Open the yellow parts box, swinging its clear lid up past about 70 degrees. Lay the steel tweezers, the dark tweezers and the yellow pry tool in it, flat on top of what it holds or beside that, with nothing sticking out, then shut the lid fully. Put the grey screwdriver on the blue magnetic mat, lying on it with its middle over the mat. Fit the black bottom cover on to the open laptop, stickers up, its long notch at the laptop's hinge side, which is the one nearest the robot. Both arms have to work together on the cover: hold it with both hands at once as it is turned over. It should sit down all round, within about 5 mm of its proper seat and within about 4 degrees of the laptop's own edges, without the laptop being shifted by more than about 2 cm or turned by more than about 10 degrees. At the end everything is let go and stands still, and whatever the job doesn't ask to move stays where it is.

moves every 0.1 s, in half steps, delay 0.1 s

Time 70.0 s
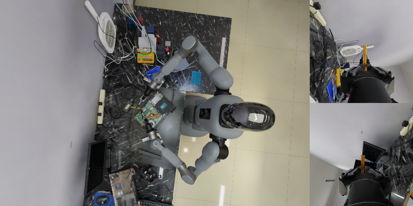C586 R461784259443494418483598505012e565750374 L470786259459488590518402495009e571789131

R500500500500500500494
R500500500500500500495
R500500500500500500495
R500500500500500500504
hold
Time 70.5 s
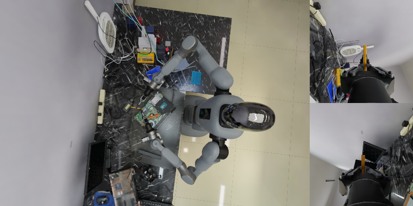C586 R461784259443494418483598505011e565750374 L470786259459488590518402495009e571789131

hold
hold
L500500500502500500518
L500500500502500500518
R502500504 L510504475500500500513
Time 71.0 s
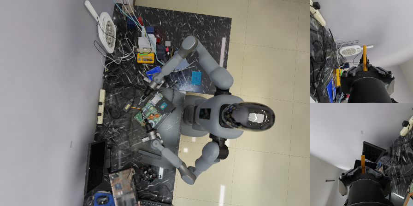C586 R461784259443494418483598505011e566750374 L470786259459488590518402495018e571788130

R507502508 L522510450e523458456
R520502527e535510517 L525510440498500498500e526444446
R534504544e552510526 L526510442494498498500
R529508558504502498500 L517510440488496501500
R524510554510500497500 L513508439486494501500
